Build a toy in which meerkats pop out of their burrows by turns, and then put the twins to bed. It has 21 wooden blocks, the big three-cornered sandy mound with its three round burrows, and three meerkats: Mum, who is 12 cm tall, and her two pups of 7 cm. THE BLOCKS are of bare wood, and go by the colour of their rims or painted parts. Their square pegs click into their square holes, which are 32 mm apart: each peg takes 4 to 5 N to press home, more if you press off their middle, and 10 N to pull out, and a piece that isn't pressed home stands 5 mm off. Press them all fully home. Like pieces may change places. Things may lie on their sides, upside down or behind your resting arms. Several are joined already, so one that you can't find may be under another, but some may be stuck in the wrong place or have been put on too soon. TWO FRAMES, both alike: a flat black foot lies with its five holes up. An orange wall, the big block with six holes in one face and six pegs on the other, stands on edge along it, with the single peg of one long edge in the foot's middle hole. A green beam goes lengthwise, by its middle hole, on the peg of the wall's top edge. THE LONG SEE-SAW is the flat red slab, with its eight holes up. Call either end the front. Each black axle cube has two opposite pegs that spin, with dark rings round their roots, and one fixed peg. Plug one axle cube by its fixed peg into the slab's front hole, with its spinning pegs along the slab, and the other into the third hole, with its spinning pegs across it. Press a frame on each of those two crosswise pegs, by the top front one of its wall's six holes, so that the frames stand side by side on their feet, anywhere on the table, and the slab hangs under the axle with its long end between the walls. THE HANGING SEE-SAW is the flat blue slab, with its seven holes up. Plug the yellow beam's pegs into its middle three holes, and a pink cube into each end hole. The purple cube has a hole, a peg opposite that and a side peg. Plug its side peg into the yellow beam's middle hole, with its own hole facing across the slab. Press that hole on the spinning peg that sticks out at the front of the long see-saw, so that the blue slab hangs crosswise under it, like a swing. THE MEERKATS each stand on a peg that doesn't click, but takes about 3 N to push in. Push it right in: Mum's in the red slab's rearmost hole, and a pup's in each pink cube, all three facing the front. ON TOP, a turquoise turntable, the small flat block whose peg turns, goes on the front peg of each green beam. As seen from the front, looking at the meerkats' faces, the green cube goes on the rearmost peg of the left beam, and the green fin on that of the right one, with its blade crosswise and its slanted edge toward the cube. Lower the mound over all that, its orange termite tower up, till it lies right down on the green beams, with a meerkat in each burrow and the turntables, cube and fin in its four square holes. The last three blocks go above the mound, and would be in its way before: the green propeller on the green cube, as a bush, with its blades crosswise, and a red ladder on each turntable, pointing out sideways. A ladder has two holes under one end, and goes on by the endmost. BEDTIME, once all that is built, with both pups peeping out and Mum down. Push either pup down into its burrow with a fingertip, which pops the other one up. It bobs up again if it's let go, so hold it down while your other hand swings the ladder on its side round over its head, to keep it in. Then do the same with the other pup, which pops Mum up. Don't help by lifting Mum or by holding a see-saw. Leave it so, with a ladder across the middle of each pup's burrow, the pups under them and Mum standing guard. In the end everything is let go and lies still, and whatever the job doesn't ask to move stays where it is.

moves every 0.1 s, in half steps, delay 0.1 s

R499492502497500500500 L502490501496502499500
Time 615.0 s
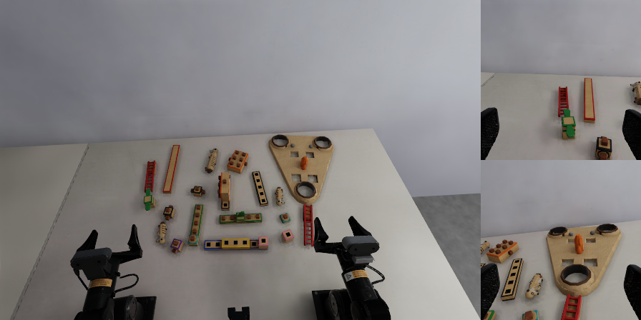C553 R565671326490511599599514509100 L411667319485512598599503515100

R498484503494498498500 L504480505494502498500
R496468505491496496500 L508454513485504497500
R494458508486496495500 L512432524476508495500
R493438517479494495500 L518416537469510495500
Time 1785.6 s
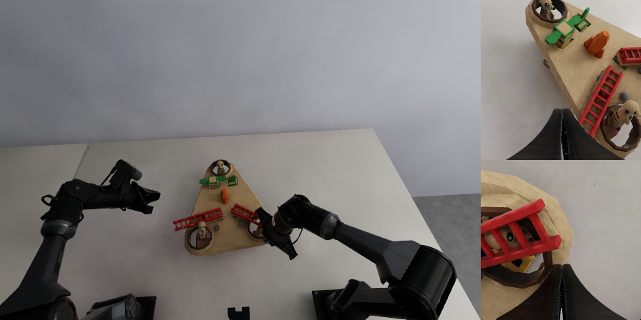C553 R518691320477597508559520422000 L438661343555572543575479438000

R519498528500496500500
R519496528500492500500
R517498527500490500500
R517498527498490499500
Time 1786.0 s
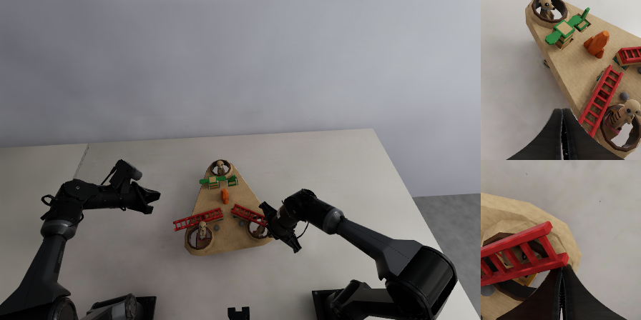C553 R521691325476597509560523423000 L438661343555572543575479438000

R516498529498490499500
R517498527497490498500
R516500526497488498500
R513500527497488498500
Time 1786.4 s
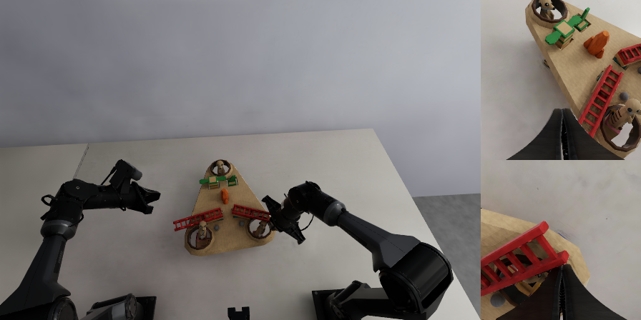C553 R524691330475596509563523426000 L438661343555572543575479438000

R512500528498488499500
R512500528497490500500
R510498527497490500500
R507500517496492499500
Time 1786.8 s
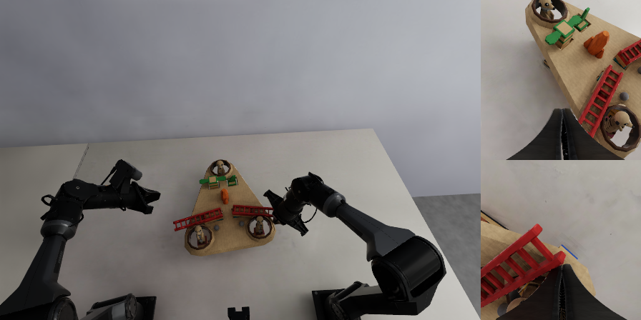C553 R526691336475596508567524430000 L438661343555572543575479438000

R504500515497492498500
R502500514497494498500
R504498515497494498500
R503498512
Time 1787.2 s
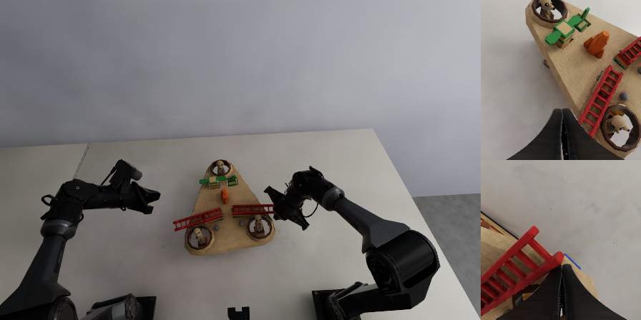C553 R527691339474596507569523432000 L438661343555572543575479438000

R503498510496494499500
R502500511497494500500
R502500514497494500500
R502500511
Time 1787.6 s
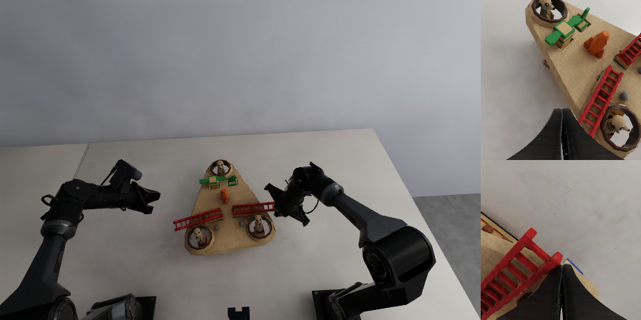C553 R527691341474596506571524434000 L438661343555572543575479438000

R502500504
R501500498
hold
hold
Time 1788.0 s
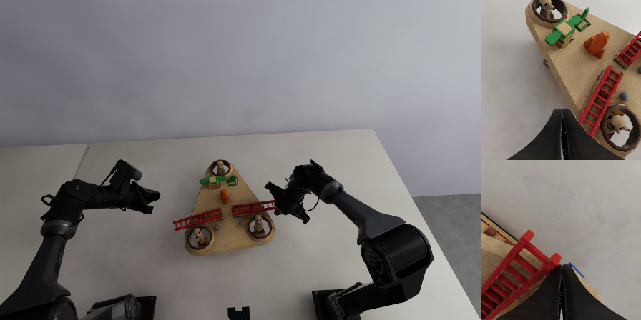C553 R528691343474596507572524435000 L438661343555572543575479438000

R498500496
hold
hold
hold
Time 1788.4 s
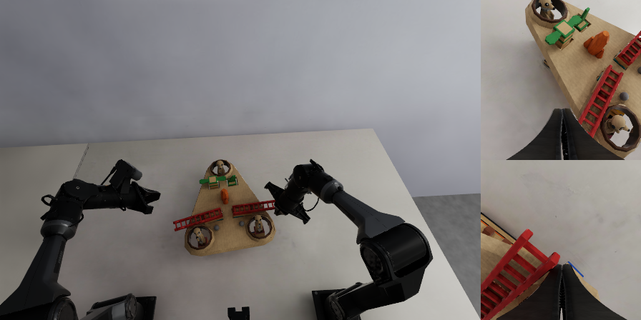C553 R528691343474596505572523435000 L438661343555572543575479438000

hold
R501490496 L509524501497502498500
R500484493 L516550504493504493500
R501476488 L522576501490506490500
R501470488 L527586500488506489500
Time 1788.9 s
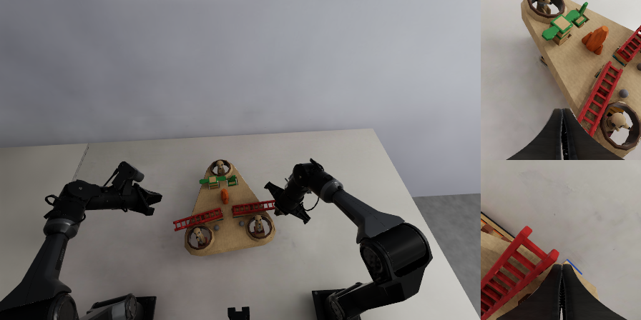C553 R528690342474597504573522435000 L439665343557572539574476437000

R503466490 L528588498488504489500
R502462487 L525588496490502490500
R502460484 L520588492490500490500
R502466487 L515566493492500494500
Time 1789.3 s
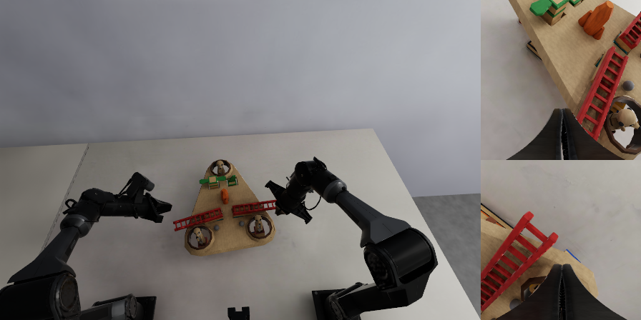C553 R528685340474596503572522434000 L442680342562571533570468436000

R478476496506502499500 L510550497
R454482506509506501500 L506540499
R431482510514510505500 L504530498
R420484512514512508500 L504518498
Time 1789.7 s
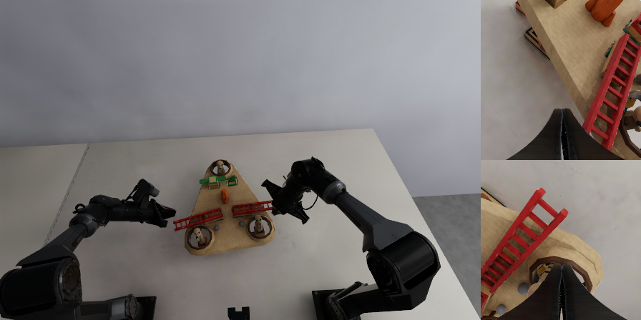C553 R523681338473596505571523434000 L443688342564571531569465437000

R418486515514512508500 L504510498
R417484512512512511500 L504508498
R415484508512512514500 L502508497
R412482503512512514500 L502508497
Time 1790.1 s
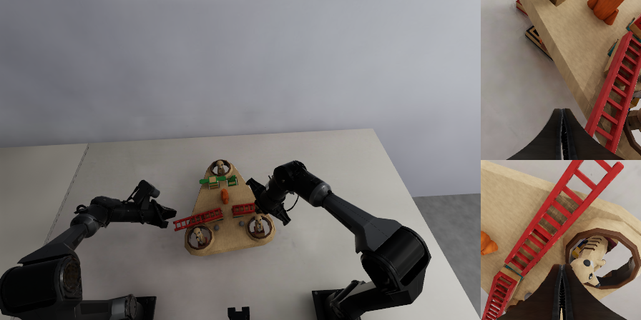C553 R511680339470595510567529431000 L444688342564571531569465437000

R411480497511510515500 L502508497
R411480493510510517500 L502508497
R412480489510510517500 L502508497
R413478484509508519500 L502506497
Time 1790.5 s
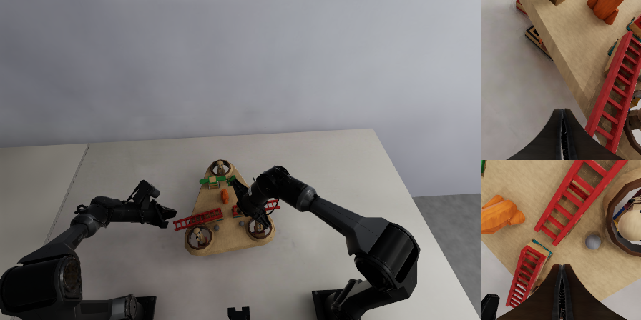C553 R495677337463591516560537429000 L444689342564571531569466436000

R414476480506508519500 L502506497
R415476478506506519500 L502506497
R442482488505506513500 L502506497
R449486485505504513500 L504504498
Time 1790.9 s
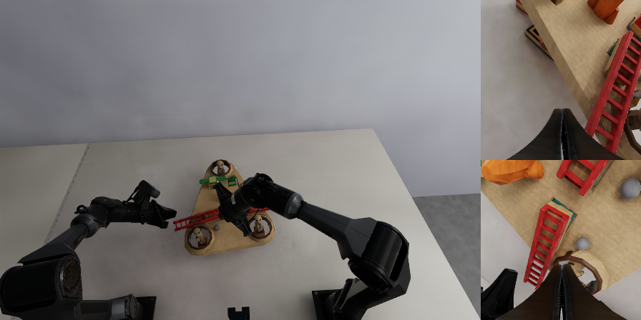C553 R482674332456588519554543427000 L444689342564571531569465437000

R452488485505504513500 L504504498
R450488484505504513500 L502504497
R454488485503502512500 L502504497
R463488490505502511500 L501504498
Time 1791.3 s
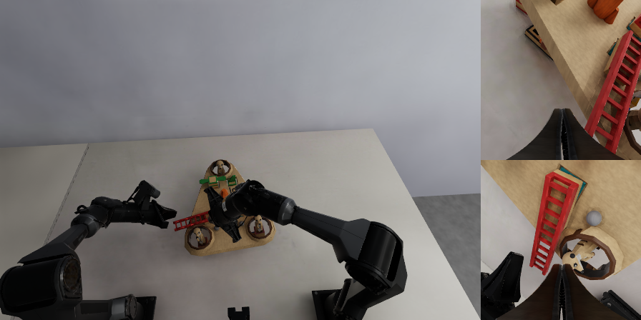C553 R475673329452585520550545426000 L444689342564571531569465437000

R470488493503502510500 L501504498
R478496499504502508500 L502504497
R486504502504502505500 L502504497
R489510505505500504500 L501504498
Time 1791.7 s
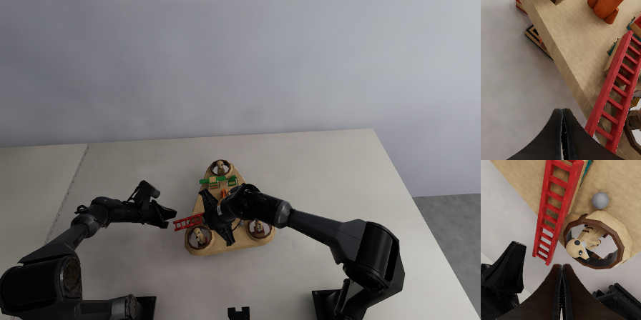C553 R472673327449584520548547426000 L444689342564571531569465437000

R493516503 L501504498
R493518503 L501504498
R494512501 L501504498
R494506501 L501504498
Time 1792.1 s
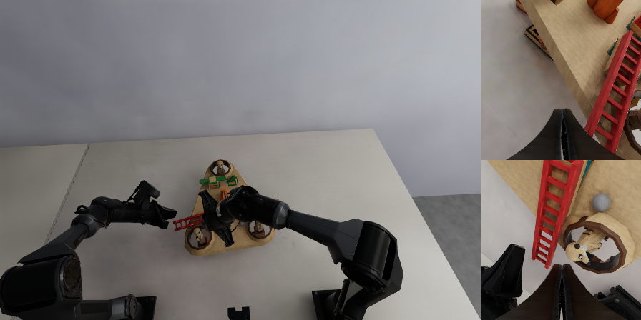C553 R471675327449584520548547426000 L444689342564571531569465437000

R494502501 L501504498
R496500502 L501504498
R496500502
hold
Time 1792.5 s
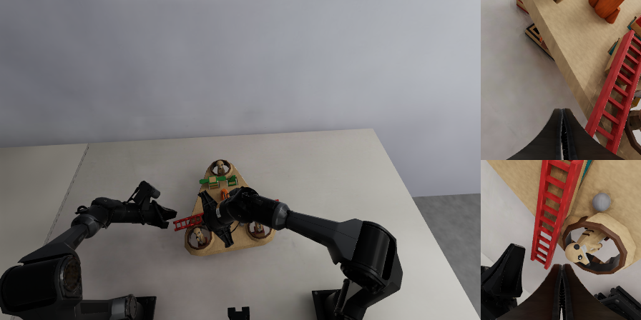C553 R471675327449583521547548426000 L444689342564571531570465437000

hold
hold
R494514501 L508502486
R492528501 L511504474501498498500
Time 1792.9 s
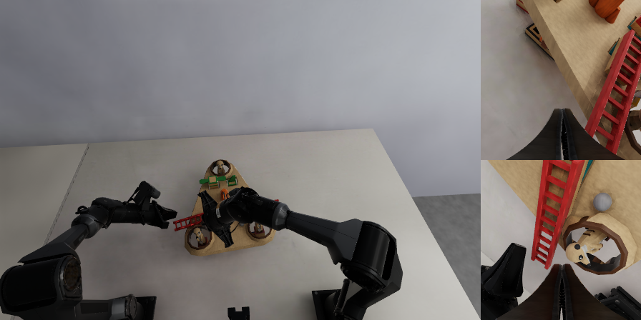C553 R471676327448583521547548426000 L444689342564571531570465438000

R488536499 L511502471501496498500
R485538497 L508494476504494501500
R480534493 L502490487504496501500
R477532491 L502490494
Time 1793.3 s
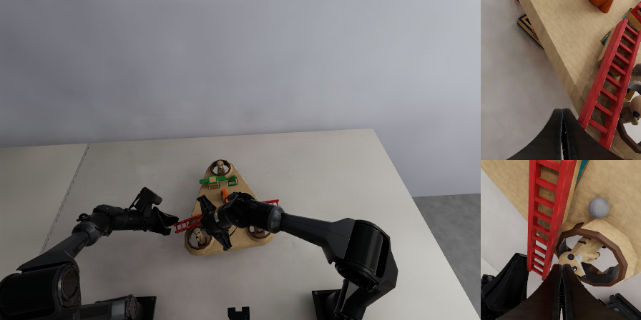C553 R469681327448583521548548427000 L445691337564571531570463439000

R477532491 L500492500
R480530493 L500492500
R488522496 L500492500
R491518496 L500492500
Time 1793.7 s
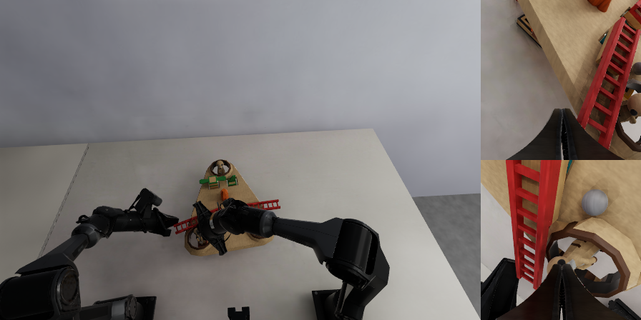C553 R465687325448583521548549427000 L446691336563571532571464439000

R491516496 L500492500
R492518497 L500492500
R492516497 L499494502
R495516496
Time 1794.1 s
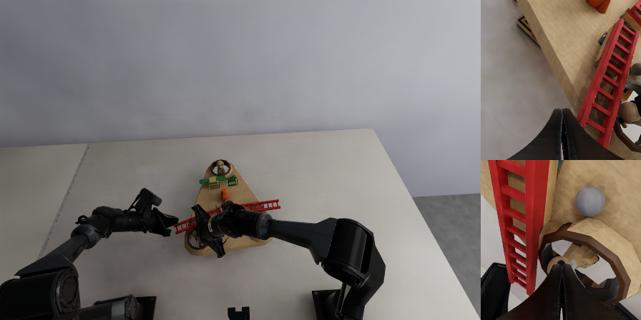C553 R464690325448583521548549427000 L446690336563570532571464439000

R495516496
R495516496
R497510498
R498506499
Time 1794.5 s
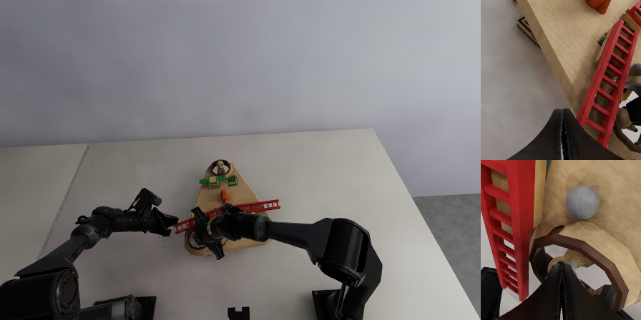C553 R463692324448583521548549427000 L446690336563570533571465439000

hold
hold
hold
L503500485500496500500
L509500470500494500500
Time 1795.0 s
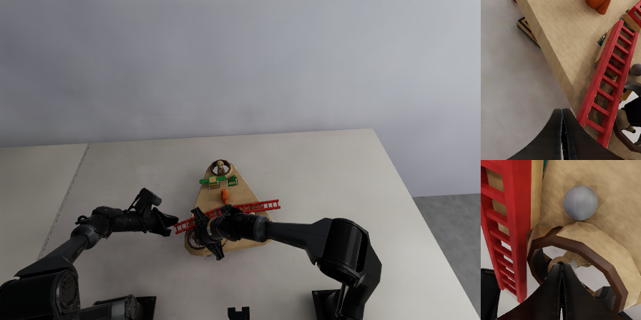C553 R463693324448583522548549427000 L446690336563570533571465439000

L512502462498490499500
L514502461497490500500
L513502468497492500500
L511502474498492499500
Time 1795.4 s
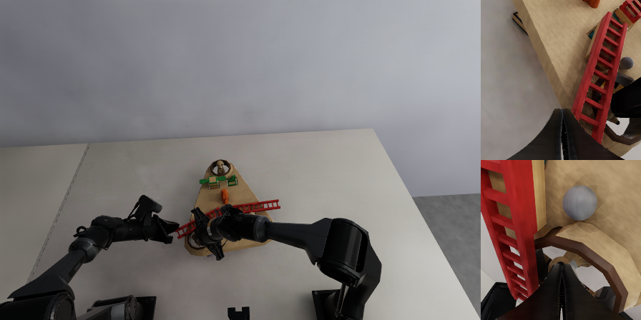C553 R463693324448583522548549427000 L448690330562570536574464443000

R507490490 L511504474499492502500
R516482482 L515504472499492502500
R519470477 L518504471499492502500
R518460478 L517504473497492500500
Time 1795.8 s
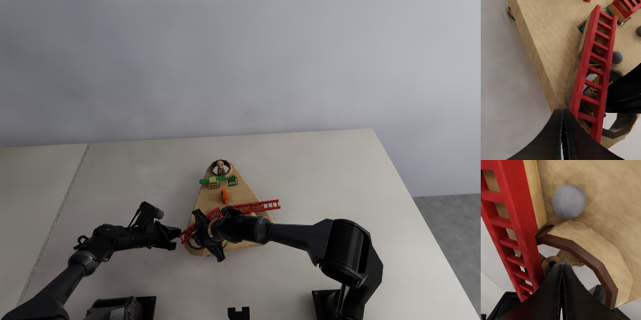C553 R464693322449583522548549427000 L450689326560570538576464446000

R514466483 L511504481500494500500
R515470486 L509504484500494500500
R515474489 L508504486
R515474489 L508504489499496502500
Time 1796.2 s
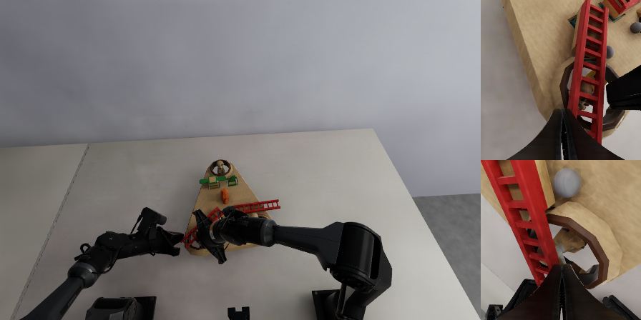C553 R466688320448582522547549427000 L452690322559570540578464449000

R513476489 L508504489
R511480491 L506504492499496502500
R509484494 L505504489
R507488497 L507506487499498502500
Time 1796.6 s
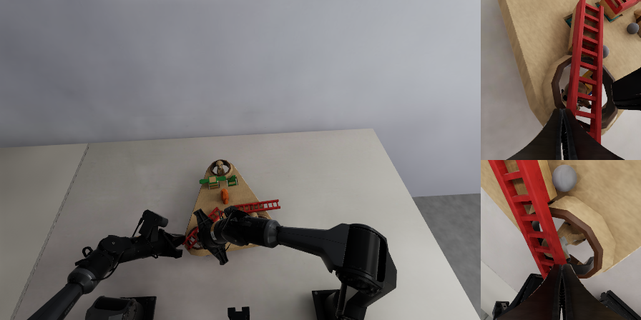C553 R467686319448583522547549427000 L454689321558570541579464451000

R507490497 L508506486499498502500
R505490496 L504506491
R505490496 L500504497
R507490497 L498504499
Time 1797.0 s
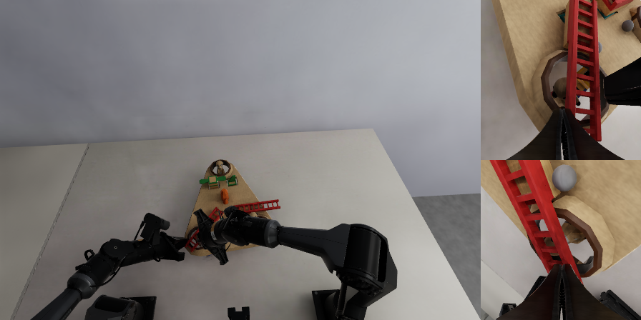C553 R467686319448583522547549427000 L456690319558570541579462452000

R507490497 L497504500
R507490497 L497504500
R506490499 L497504500
R506490499 L497504500
R507490497 L497504500
R507490497 L498504499
R507490497
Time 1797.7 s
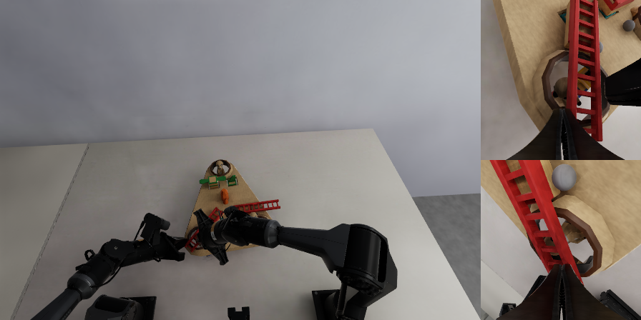C553 R467686319448583522547549427000 L455690319558570542580463452000

R506490499
R506490499
R504492498
R503492500
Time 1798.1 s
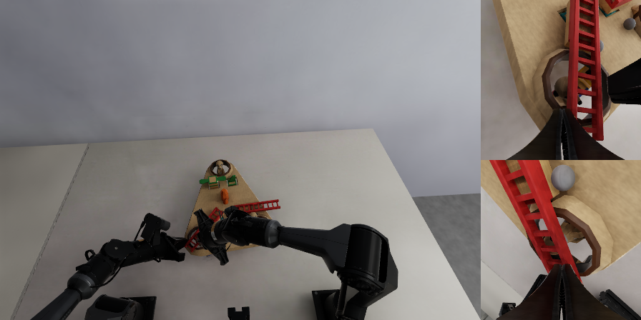C553 R467685319448583522548549427000 L455690319558570542580463452000

R503492500
R503492500
R503492500
R503492500
R503492500
R503494500
R500494500
hold
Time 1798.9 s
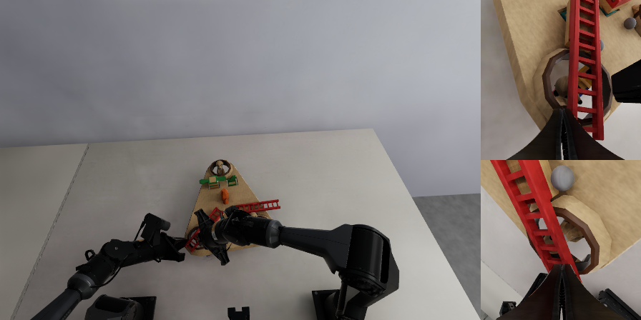C553 R468685318449583522548549427000 L455690319557571541580463452000

hold
R499496502
R499496502
R497496500
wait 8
R506486509500496497500 L496492502
R511472515501490496500 L495484504
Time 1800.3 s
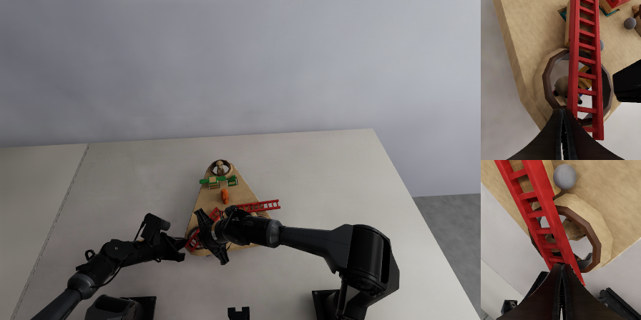C553 R467684318448583522548549427000 L455690319557571541580464452000

R520452527502482494500 L493474507
R532440535503476492500 L493464510
R533444533505476494500 L494464508
R540460541502478494500 L495464506
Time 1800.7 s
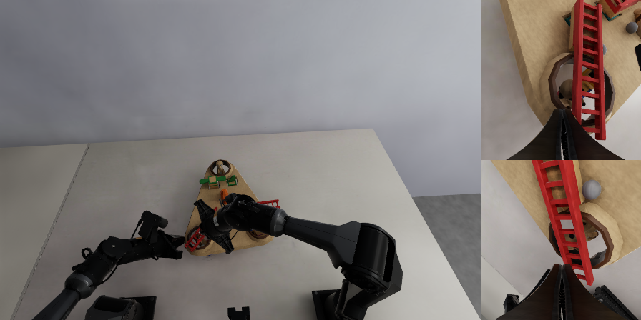C553 R470676323449584518557549434000 L453688320556571542580464452000

R547476551501480496500 L495464506
R551484559501482496500 L494464505
R554488561501480498500 L499470504503506502500
R556490560500480500500 L505480504504512505500
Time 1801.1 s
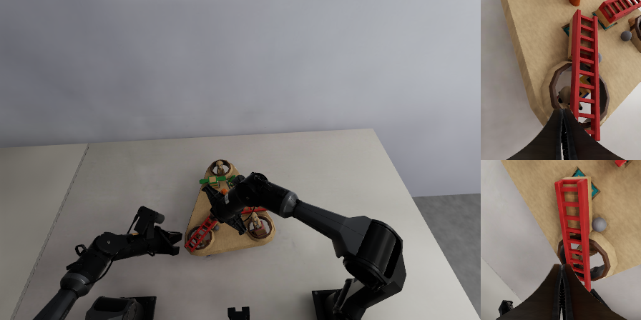C553 R478671332450586514565548441000 L452683321556571542580465452000

R554492559502482501500 L508484503503514507500
R556496555500482503500 L513488502502518511500
R558500556501482506500 L518488503502524514500
R558502554500482507500 L516490504502524514500
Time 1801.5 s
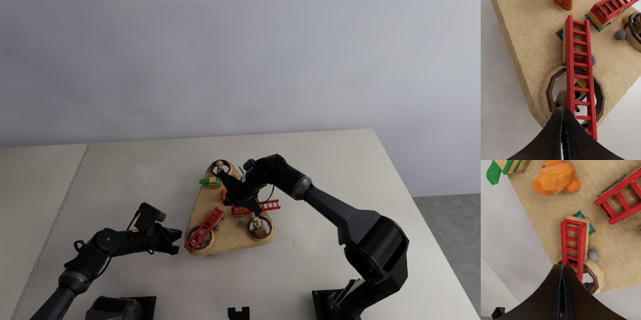C553 R488669342448585510570549448000 L453680322556573540578471445000

R560510550500486510500 L518492506502526514500
R563514546500488510500 L518494506501526516500
R565520544499488512500 L518494506503526517500
R568530536496492512500 L518492506503526517500
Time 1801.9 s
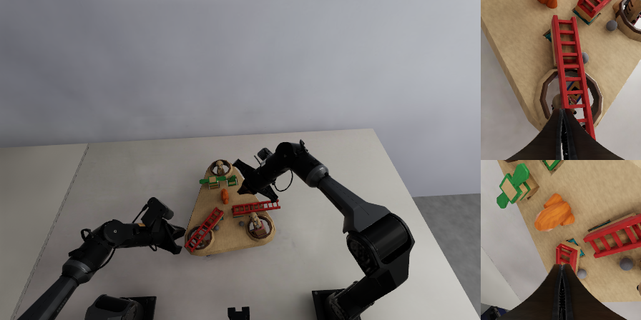C553 R499668351443582509571554455000 L456679322554577534572478434000

R569538530493494513500 L520492507504528518500
R566540525493498513500 L519494508503526517500
R564548517493502513500 L520494510503526517500
R565554509491506513500 L520496510504526518500
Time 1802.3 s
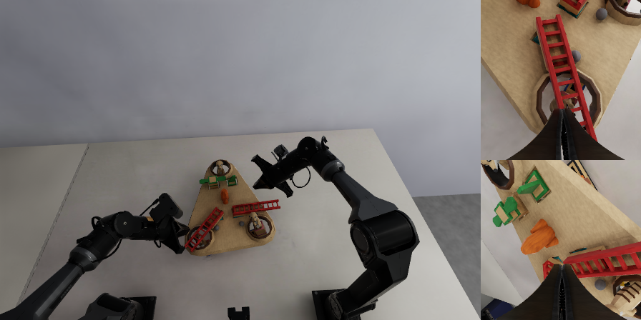C553 R511672357438578507568558456000 L459679324551581528563487423000

R563558506489508512500 L520494510506524516500
R558562505488508513500 L523494512508528520500
R552566500488506516500 L529492514508532523500
R531560498488502513500 L534490517510534524500
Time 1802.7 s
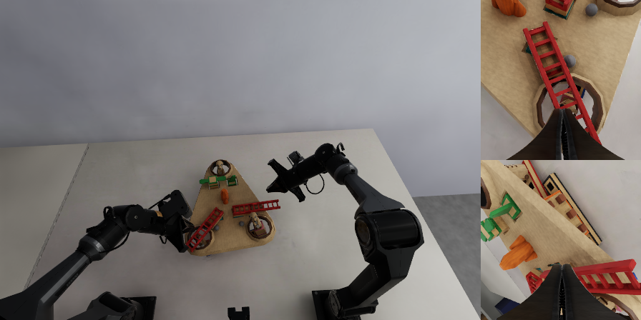C553 R522681358434575507563560450000 L462678325546585524551497414000

R512548497490498510500 L536492518512536524500
R502530497493498507500 L539492518514536525500
R498516496494498505500 L540492519516536526500
R498510496495500504500 L543490519516534526500
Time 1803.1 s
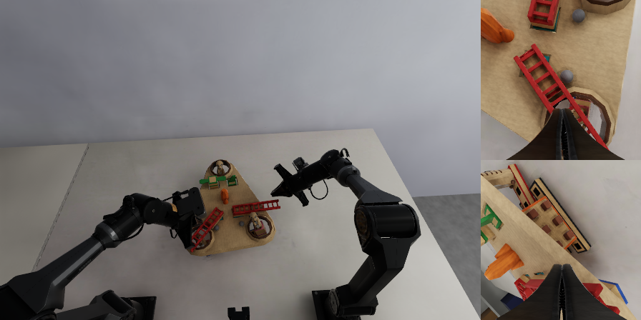C553 R525687358431572504561561449000 L469676329539589522532510406000

R498508496495500504500 L545490520517534524500
R498508496495500504500 L550488519518534523500
R498508496 L553488519520534524500
R500508497 L557488516521534522500
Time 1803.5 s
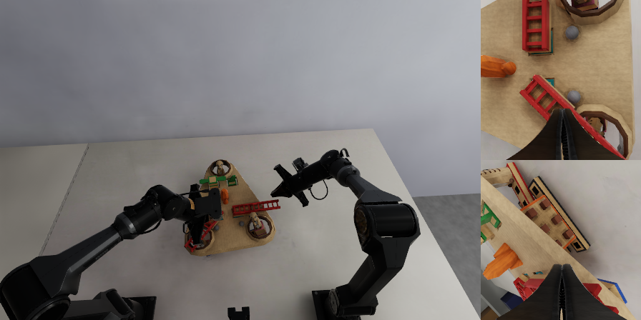C553 R525687358431572503561561449000 L477674332532591525509523403000

R498506499 L560488516522532524500
R498506499 L564486514524532522500
R498506499 L568484512525532520500
R498506499 L572482510526530519500
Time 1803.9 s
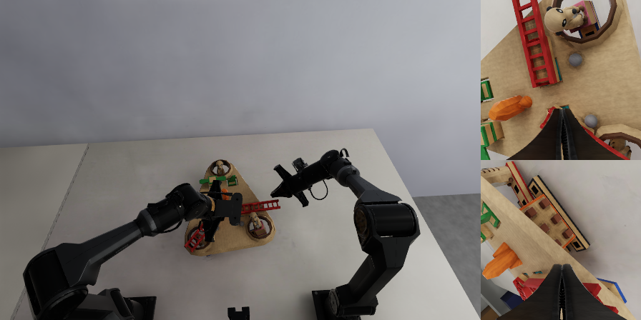C553 R525687358431572503561560449000 L488672334527591531486536408000

R498506499 L570484506524528518500
R500506500 L549488503518518513500
L540492502515514511500
L536496501513512509500
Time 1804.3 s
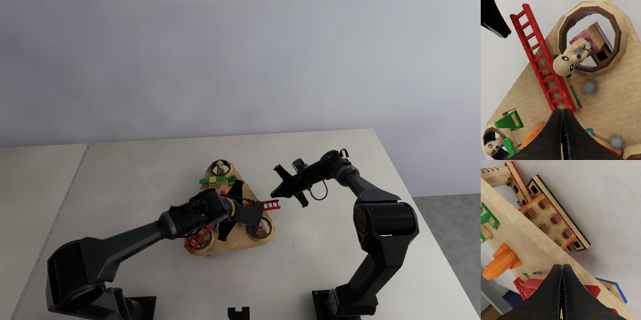C553 R525688358430572502560560448000 L499670334525589539469545416000

L536496501514512508500
L532498501513510507500
L523498502509506504500
L515502503
